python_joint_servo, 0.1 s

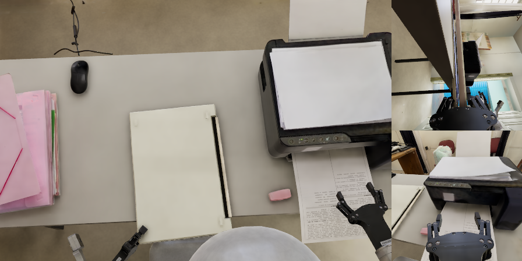R joints -68 9 34 -126 29 -6 35, 246 -325 191, 92 25 -30, 25 -97 -3, 71. L joints 37 25 7 -68 -77 22 -70, 187 203 12, 76 -65 0, -1 0 100, 23. Camera 103 60 1147, 31 -1 -95, -3 -100 0
right.servo_j([-1.182, 0.157, 0.591, -2.207, 0.509, -0.105, 0.606])
right.gripper.move(0.071)
left.servo_j([0.647, 0.438, 0.116, -1.178, -1.349, 0.384, -1.214])
left.gripper.move(0.023)

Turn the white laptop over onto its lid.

left.servo_j([0.648, 0.440, 0.128, -1.180, -1.341, 0.392, -1.215])
left.gripper.move(0.000)
